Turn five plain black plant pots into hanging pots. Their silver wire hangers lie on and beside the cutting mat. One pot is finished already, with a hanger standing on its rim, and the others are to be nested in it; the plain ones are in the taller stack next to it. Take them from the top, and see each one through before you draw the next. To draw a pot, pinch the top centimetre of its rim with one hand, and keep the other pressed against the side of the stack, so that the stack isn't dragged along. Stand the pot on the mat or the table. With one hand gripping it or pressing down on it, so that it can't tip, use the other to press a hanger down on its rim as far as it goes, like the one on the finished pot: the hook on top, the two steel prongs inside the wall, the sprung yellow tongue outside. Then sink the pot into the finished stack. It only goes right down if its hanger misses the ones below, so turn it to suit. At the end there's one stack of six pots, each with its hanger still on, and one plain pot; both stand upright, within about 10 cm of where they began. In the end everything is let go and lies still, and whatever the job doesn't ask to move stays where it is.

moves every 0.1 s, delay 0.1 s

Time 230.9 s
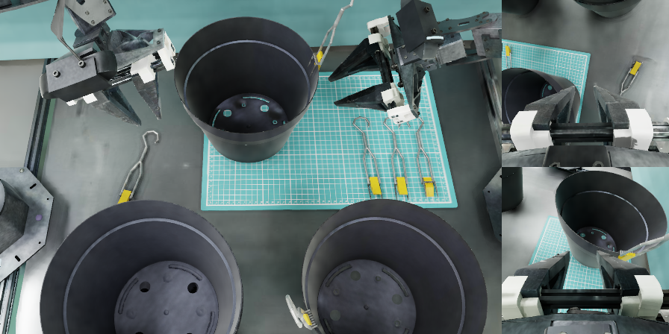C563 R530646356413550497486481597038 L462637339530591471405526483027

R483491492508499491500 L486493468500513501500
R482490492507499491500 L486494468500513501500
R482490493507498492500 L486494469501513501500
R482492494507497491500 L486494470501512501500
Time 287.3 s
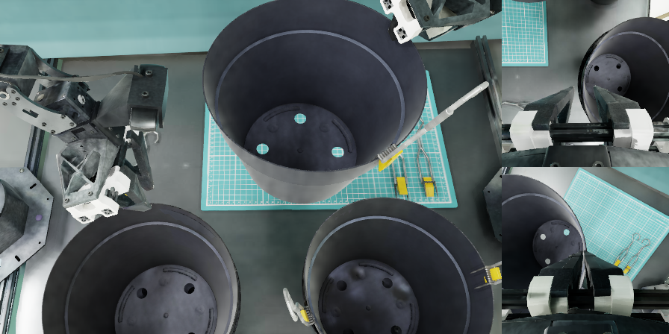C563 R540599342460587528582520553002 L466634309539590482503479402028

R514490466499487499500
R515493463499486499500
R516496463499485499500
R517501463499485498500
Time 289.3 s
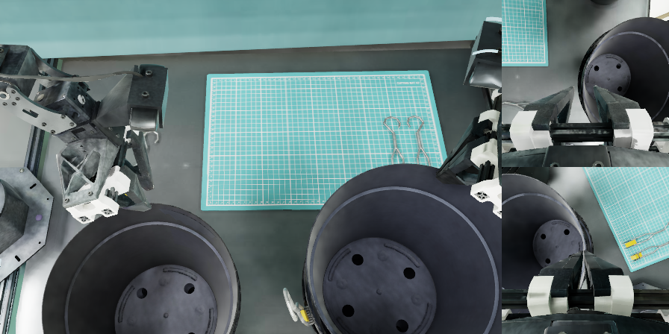C563 R554624309453588505542517589001 L466634309539590482503479402028

R501532499501501497500
R501531500
R502523500
R502522500
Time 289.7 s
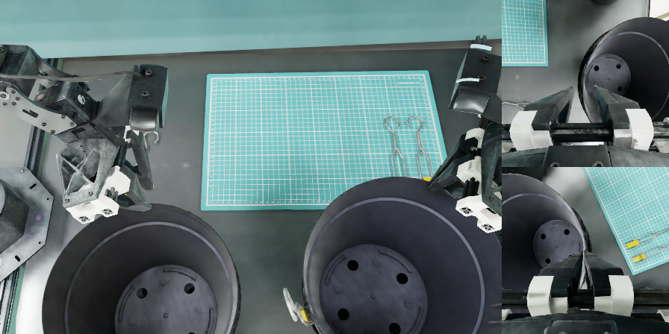C563 R554631309453588506542516589001 L466634309539590482503479402028

R502522500
R502520500500501497500
R502519500500501497500
R502518500500501497500
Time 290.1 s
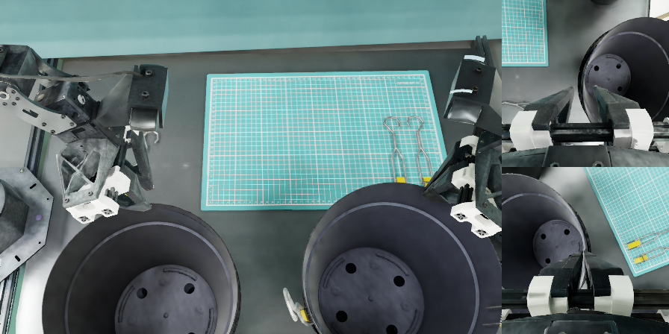C563 R554635309453588506542517589001 L466634309539590482503479402028

R502518500500501497500
R502518501500501497500
R503518501500501497500
R503517501500501496500
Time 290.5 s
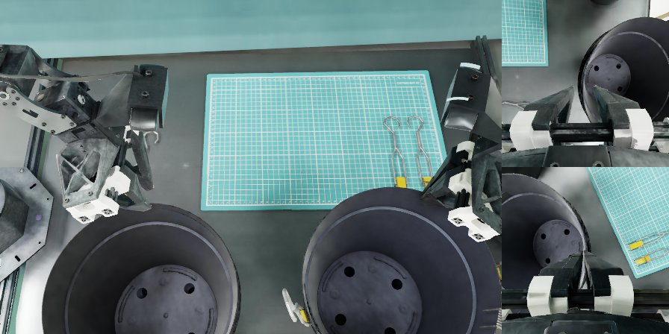C563 R554638309452588505541517590001 L466634309539590482503479402028

R502516501500502496500
R502515501500502497500
R503514501500502497500
R503512502501502497500
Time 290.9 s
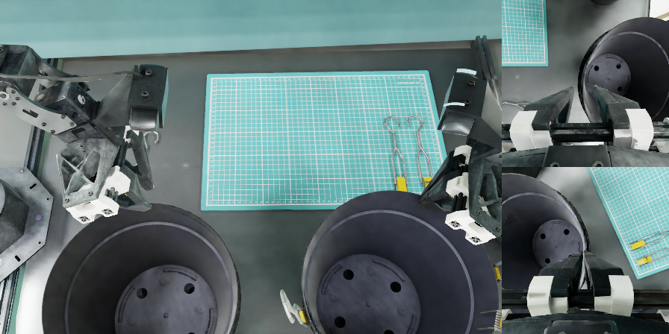C563 R554640309452588505541518590001 L466634309539590482503479402028

R503510502501502497500
R503510502501501497500
R503510502500501496500
R502508501500501497500
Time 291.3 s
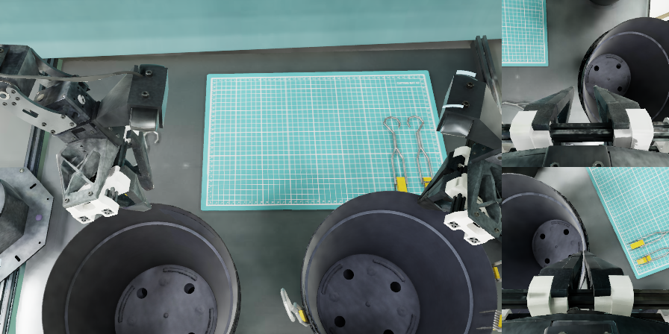C563 R554641309453588505542517589001 L466634309539590482503479402028

R501505501
R501503501
R500502501
hold
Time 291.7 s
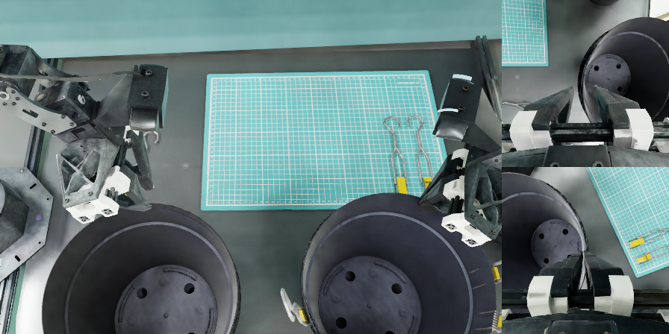C563 R555642309454589505542516589001 L466634309539590482503479402028

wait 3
R501500500500500500528
R500499500500500500528
R501494501500500500519
R501490501
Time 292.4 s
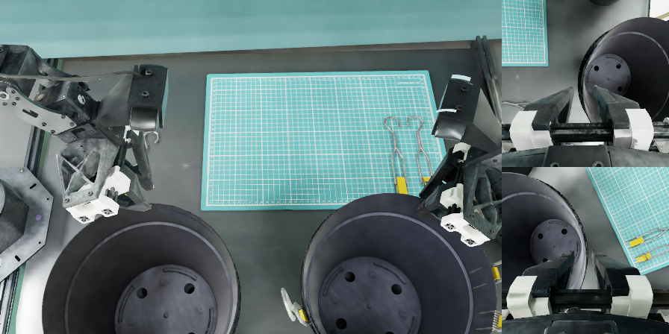C563 R555643309455589506543516589026 L466634309539590482503479402028

R493482501
R486474501
R474477499
R466481497500499502500
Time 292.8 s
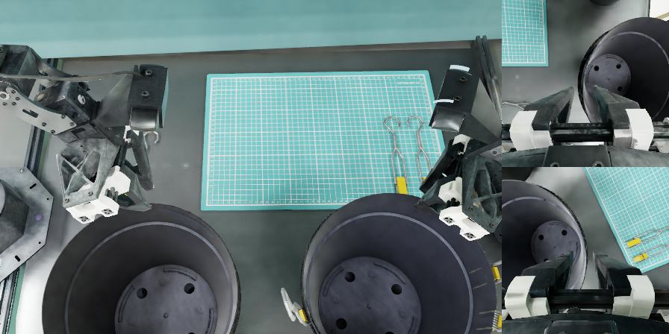C563 R553639310456590506543515589028 L466634309539590482503479402028

R463486495500498503500
R462488494500497504500
R462489494500497504500
R462490494500497505500
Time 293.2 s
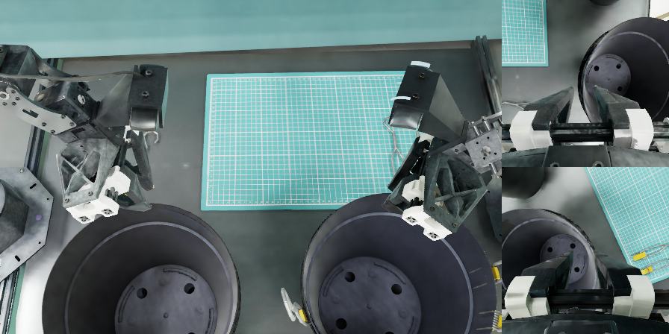C563 R543637309456590506542515589028 L466634309539590482503479402028

R465491493500496505500
R467492493500496505500
R468492493500495506500
R469493493500495506500
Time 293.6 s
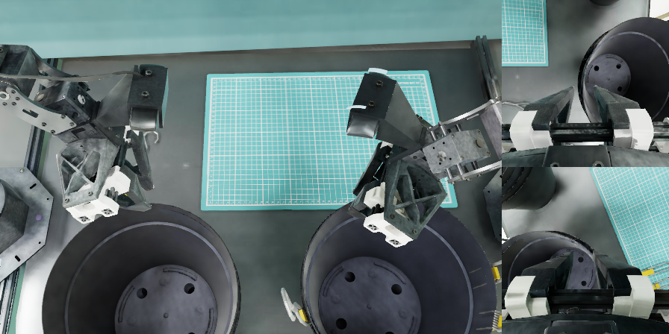C563 R530637307453588505538515591028 L466634309539590482503479402028

R470494493500495507500
R470495493500495507500
R473495493500495507500
R475495493500495506500
